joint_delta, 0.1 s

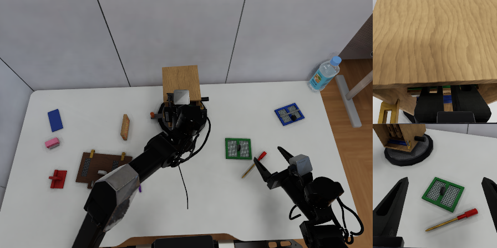R joints 1 66 -21 -30 23 0, 285 -259 178, 88 39 -26, 38 -92 -10, 83. L joints -47 132 -116 7 43 -17, 487 -13 181, 94 -1 -34, -1 -100 0, 12. Camera 72 -12 879, 42 -1 -91, -5 -100 -1

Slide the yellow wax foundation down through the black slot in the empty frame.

R500500500500500500501 L499498500502500499515
